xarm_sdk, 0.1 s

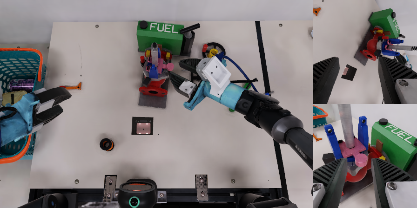R 373 -74 143, 58 73 -36, 79 -62 0, 33. L 258 219 208, 61 -48 -63, 33 -57 75, 57. Camera 106 -15 709, 28 1 -96, 0 -100 -1
right.set_servo_cartesian([372.6, -74.4, 142.8, 179.3, -68.7, 52.4])
right.set_gripper_position(302)
left.set_servo_cartesian([258.2, 218.8, 208.0, 130.1, -10.9, 42.4])
left.set_gripper_position(516)

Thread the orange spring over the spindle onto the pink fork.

right.set_servo_cartesian([354.1, -72.5, 152.8, 176.0, -68.9, 57.6])
right.set_gripper_position(564)
left.set_servo_cartesian([258.1, 218.8, 207.9, 130.2, -10.8, 42.4])
left.set_gripper_position(527)
